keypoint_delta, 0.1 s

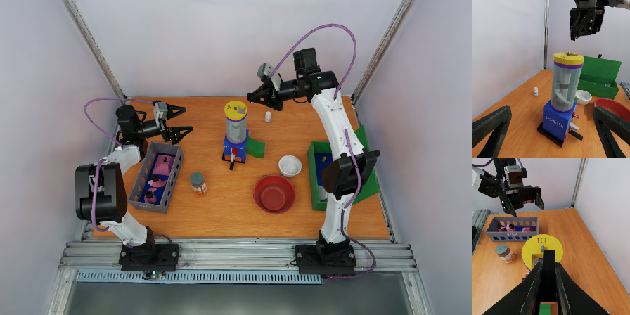R 51 614 586, -88 44 18, 20 -1 98, 12. L -186 695 563, 94 3 35, 35 -6 -94, 91. Camera 966, -1 86 51, 100 1 0

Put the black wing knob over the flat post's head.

R494499497499495496494496482 L498491496499500476512488490
